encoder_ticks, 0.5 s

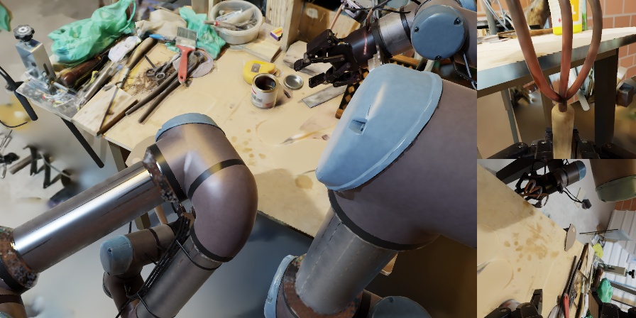R joints 61 -89 108 -89 -45 -31, 516 -222 256, 14 73 -66, 5 67 74, 55. L joints 28 -10 133 -281 -91 -172, 344 -68 -93, 42 -82 -38, -90 -41 -12, 22. Camera -117 -13 861, 57 -8 -82, -5 -100 6
2742,1040,3274,1036,1538,1701,55,2363,1935,3558,-1150,1013,93,22

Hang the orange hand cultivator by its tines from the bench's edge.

2742,1040,3274,1036,1538,1701,55,2371,1964,3506,-1121,1044,72,0
